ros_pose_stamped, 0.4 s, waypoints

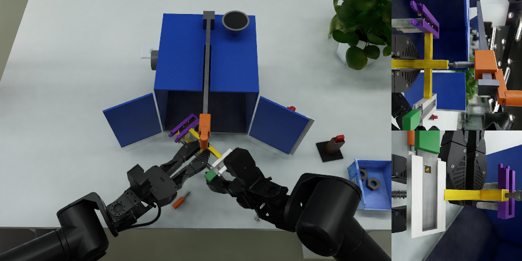R 459 -34 60, 51 49 -71, 70 -71 1, 36. L 492 -2 136, 70 -71 -7, -71 -70 -1, 14. Camera 159 4 871, 46 2 -89, 1 -100 -1
right_pose: {position: {x: 0.4589, y: -0.0340, z: 0.0602}, orientation: {x: -0.854, y: -0.351, z: -0.358, w: 0.139}}
right_gripper: {position: 0.0362}
left_pose: {position: {x: 0.4918, y: -0.0020, z: 0.1365}, orientation: {x: 0.672, y: -0.285, z: 0.633, w: 0.258}}
left_gripper: {position: 0.0142}

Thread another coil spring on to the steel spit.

right_pose: {position: {x: 0.4581, y: -0.0343, z: 0.0697}, orientation: {x: -0.854, y: -0.351, z: -0.358, w: 0.140}}
right_gripper: {position: 0.0356}
left_pose: {position: {x: 0.4918, y: -0.0020, z: 0.1365}, orientation: {x: 0.671, y: -0.285, z: 0.634, w: 0.258}}
left_gripper: {position: 0.0000}
